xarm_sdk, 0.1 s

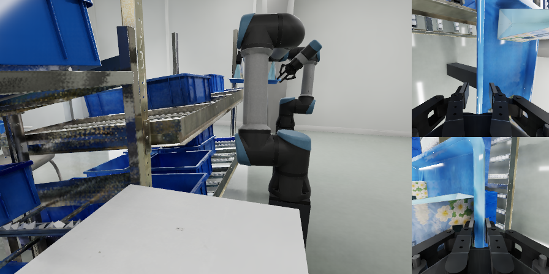R 66 -239 287, 69 1 -72, -72 0 -69, 13. L 236 -90 310, 0 -68 -74, 0 -74 68, 31. Camera 59 1494 346, 28 -92 -26, -96 -29 0
right.set_servo_cartesian([66.1, -239.4, 287.3, -136.3, 0.2, -89.5])
right.set_gripper_position(135)
left.set_servo_cartesian([235.7, -89.9, 310.4, 137.4, -0.1, 0.0])
left.set_gripper_position(307)

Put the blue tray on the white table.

right.set_servo_cartesian([66.1, -239.4, 287.5, -136.3, 0.2, -89.5])
right.set_gripper_position(0)
left.set_servo_cartesian([234.9, -100.8, 298.8, 137.5, -0.2, -0.1])
left.set_gripper_position(306)
